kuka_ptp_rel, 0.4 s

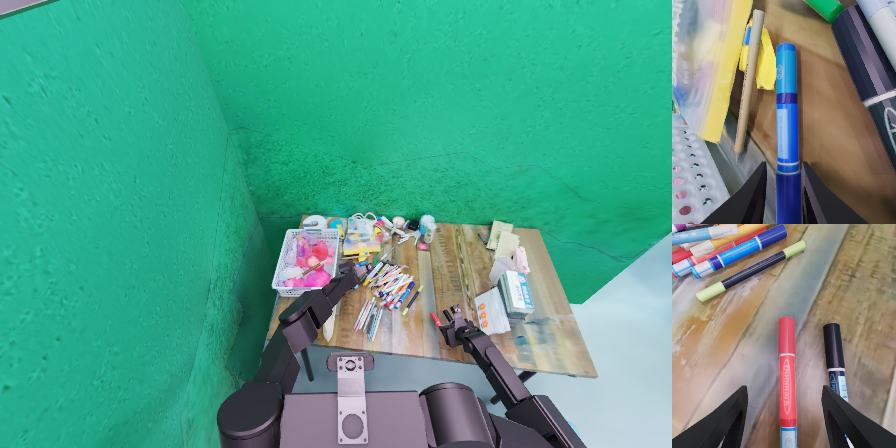R joints 10 53 7 -104 -50 3 39, 378 -371 75, 67 21 -71, 31 -95 0, 51. L joints 57 7 -67 26 2 -8 -30, 675 -29 28, 73 -11 -67, -66 -34 -67, 24. Camera -128 11 1171, 69 1 -73, -1 -100 -3

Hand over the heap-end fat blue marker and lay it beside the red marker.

R: GRIP(51.8)
L: PTP_REL {A1 0.36, A2 0.98, A3 -0.12, A4 -2.81, A5 -0.12, A6 0.05, A7 1.83}
L: GRIP(24.6)
